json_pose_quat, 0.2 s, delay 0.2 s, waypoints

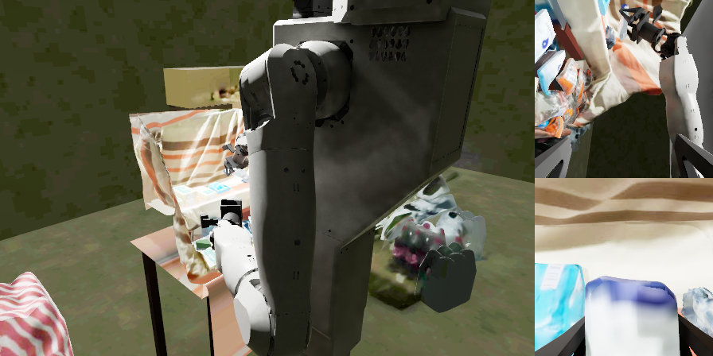R 809 -327 86, 56 -7 -83, -3 -100 6, 61. L 393 4 127, 65 -76 -7, 8 -2 100, 79. Base. Head 0 54. Camera -455 701 644, 66 -67 -34, -71 -71 0
{"right": {"position": [0.809, -0.327, 0.086], "rotation": [0.034, 0.956, -0.005, 0.291], "gripper": 0.061}, "left": {"position": [0.393, 0.004, 0.127], "rotation": [0.646, 0.678, 0.272, 0.221], "gripper": 0.079}, "base": [0.000, 0.000, 0.000], "head": [0.000, 0.947]}

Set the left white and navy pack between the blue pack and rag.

{"right": {"position": [0.834, -0.327, 0.051], "rotation": [0.059, 0.958, 0.008, 0.281], "gripper": 0.020}, "left": {"rotation": [0.645, 0.680, 0.271, 0.220], "gripper": 0.080}, "base": [0.000, 0.000, 0.001]}
